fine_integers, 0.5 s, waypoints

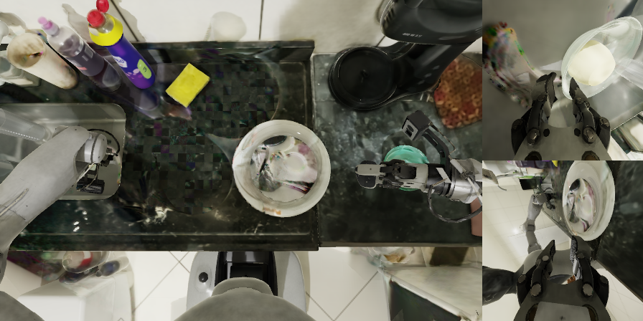R 362 -242 322, 16 90 -41, -8 -40 -91, 29. L 443 496 56, 6 37 -93, 12 92 37, 23. Camera 294 0 857, 17 3 -99, 1 -100 -3
36215,-24234,32173,-19830,1772,-1052,2886,44332,49637,5622,2083,30412,5886,2283

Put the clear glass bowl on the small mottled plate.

36274,-24262,32271,-19835,1787,-1085,2897,44149,50494,3583,2100,30485,5923,0
